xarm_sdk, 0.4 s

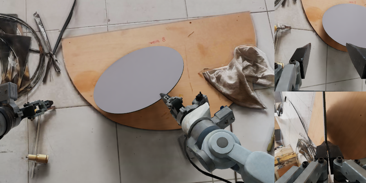R 478 -30 206, 67 41 -62, -50 -36 -79, 3. L 430 302 328, 43 -36 -83, 7 -90 43, 55. Camera 134 63 1331, 31 -2 -95, -5 -100 0
right.set_servo_cartesian([477.6, -29.8, 206.5, -128.2, -2.0, -57.0])
right.set_gripper_position(27)
left.set_servo_cartesian([430.2, 302.5, 327.5, 152.6, -21.2, 15.4])
left.set_gripper_position(459)

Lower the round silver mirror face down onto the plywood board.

right.set_servo_cartesian([452.3, -57.7, 151.9, -120.2, 0.1, -57.0])
right.set_gripper_position(0)
left.set_servo_cartesian([430.3, 302.4, 327.7, 152.6, -21.2, 15.4])
